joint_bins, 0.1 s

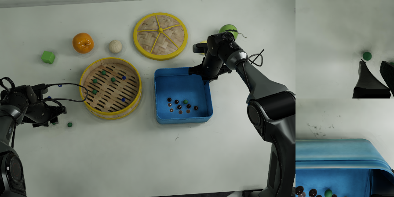R joints 13 131 -101 1 70 14, 423 -196 26, -8 0 -100, -2 -100 1, 3. L joints 11 101 -58 -1 51 1, 301 354 42, -1 -1 -100, 18 -98 0, 27. Camera 56 34 855, 35 -1 -94, -7 -100 -1

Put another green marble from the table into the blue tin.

128 128 128 128 128 128 0 128 130 128 128 125 128 71
